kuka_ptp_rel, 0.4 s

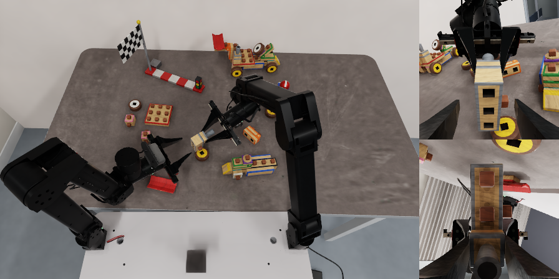R joints 21 127 95 -76 -67 54, 302 -27 127, -43 82 -37, -80 -54 -26, 31. L joints -38 92 11 74 18 20, 256 44 129, 57 -81 -13, -81 -52 -28, 51. Camera -142 -32 836, 52 -1 -86, 0 -100 1

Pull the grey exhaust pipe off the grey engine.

R: PTP_REL {A1 -0.03, A2 -0.03, A3 0.09, A4 -0.06, A5 0.02, A6 -0.20}
R: GRIP(0.0)
L: PTP_REL {A1 -1.20, A2 2.91, A3 2.27, A4 0.63, A5 -1.18, A6 -0.12}
L: GRIP(51.3)
